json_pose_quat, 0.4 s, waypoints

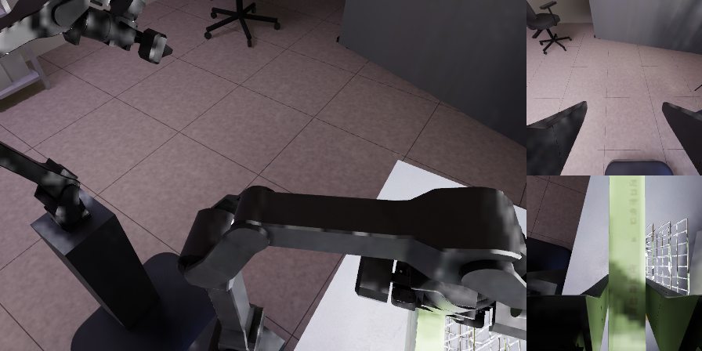R 162 -478 246, 37 -2 -93, 27 -95 13, 27. L 352 245 296, 79 -1 -61, -2 -100 0, 86. Camera -129 -412 721, 53 39 -75, 59 -81 0
{"right": {"position": [0.162, -0.478, 0.246], "rotation": [0.038, 0.970, 0.147, 0.187], "gripper": 0.027}, "left": {"position": [0.352, 0.245, 0.296], "rotation": [0.003, 0.897, -0.009, 0.442], "gripper": 0.086}}

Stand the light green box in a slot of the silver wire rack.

{"right": {"position": [0.191, -0.530, 0.265], "rotation": [0.065, 0.964, 0.155, 0.207], "gripper": 0.000}}
